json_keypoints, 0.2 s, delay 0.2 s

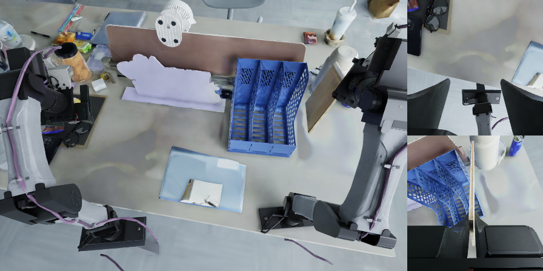R 237 -384 402, 77 -31 -56, -48 -85 -19, 6. L 276 357 295, 44 -1 -90, 2 -100 2, 87. Camera -143 -6 874, 50 -2 -86, -7 -100 -2
{"right": {"points": [144.7, -347.2, 469.5, 242.9, -373.1, 404.2, 230.2, -395.5, 399.3]}, "left": {"points": [222.8, 357.6, 402.3, 277.0, 303.0, 295.7, 275.1, 410.0, 293.8]}}

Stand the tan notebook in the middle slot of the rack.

{"right": {"points": [123.5, -302.5, 466.8, 229.0, -334.1, 418.2, 220.3, -352.4, 415.4]}, "left": {"points": [222.7, 357.6, 402.4, 277.0, 303.0, 295.9, 275.2, 410.0, 293.9]}}
